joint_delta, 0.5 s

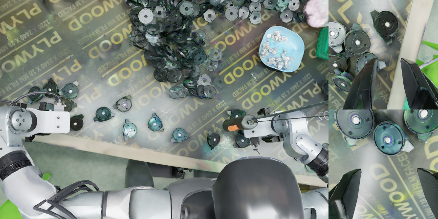R joints -35 -72 45 -33 -21 39 77, 193 -216 58, 0 -6 -100, 98 20 -2, 63. L joints 10 87 0 37 -18 -40 -77, 141 370 76, 2 -31 -95, -100 -7 0, 28. Camera 130 207 874, 10 -15 -98, 9 -98 16

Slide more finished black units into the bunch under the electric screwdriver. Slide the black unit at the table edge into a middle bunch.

R486527499511542503466499 L497499499501500499499499
